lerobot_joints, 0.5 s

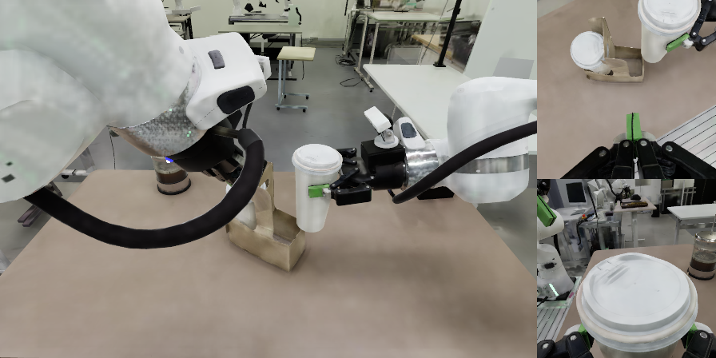R joints 99 -59 -71 -151 54 160 -115, 400 -68 238, 3 98 -18, 100 -3 0, 78. L joints -36 -45 -19 -145 4 133 -28, 277 50 319, 51 -25 -82, -44 -90 0, 0. Camera -64 5 569, 81 0 -58, 1 -100 1
{"right_j1.pos": 98.7, "right_j2.pos": -59.1, "right_j3.pos": -71.2, "right_j4.pos": -151.1, "right_j5.pos": 53.9, "right_j6.pos": 159.9, "right_j7.pos": -115.2, "right_grip.pos": 95, "left_j1.pos": -35.9, "left_j2.pos": -44.9, "left_j3.pos": -18.8, "left_j4.pos": -145.1, "left_j5.pos": 3.6, "left_j6.pos": 133.5, "left_j7.pos": -28.5, "left_grip.pos": 1}

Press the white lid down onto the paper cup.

{"right_j1.pos": 112.8, "right_j2.pos": -60.7, "right_j3.pos": -75.9, "right_j4.pos": -144.7, "right_j5.pos": 57.9, "right_j6.pos": 167.3, "right_j7.pos": -119.9, "right_grip.pos": 94, "left_j1.pos": -35.7, "left_j2.pos": -46.6, "left_j3.pos": -19.0, "left_j4.pos": -146.5, "left_j5.pos": 3.6, "left_j6.pos": 133.8, "left_j7.pos": -29.4, "left_grip.pos": 0}
